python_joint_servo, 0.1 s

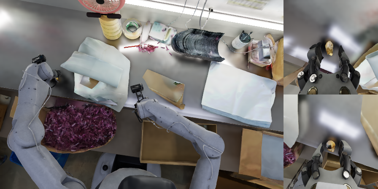R joints 3 -76 -8 -83 3 44 63, 459 23 12, 24 12 -96, 45 -89 0, 51. L joints 162 43 -128 -44 -51 19 -48, 530 575 15, 21 16 -96, 61 -79 0, 51. Camera 300 59 1071, 19 -3 -98, 16 -98 6
right.servo_j([0.047, -1.331, -0.135, -1.447, 0.045, 0.772, 1.096])
right.gripper.move(0.051)
left.servo_j([2.829, 0.745, -2.231, -0.776, -0.897, 0.324, -0.845])
left.gripper.move(0.051)

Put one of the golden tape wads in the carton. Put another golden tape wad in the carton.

right.servo_j([0.048, -1.332, -0.134, -1.447, 0.045, 0.773, 1.098])
right.gripper.move(0.008)
left.servo_j([2.834, 0.745, -2.231, -0.771, -0.897, 0.320, -0.845])
left.gripper.move(0.008)
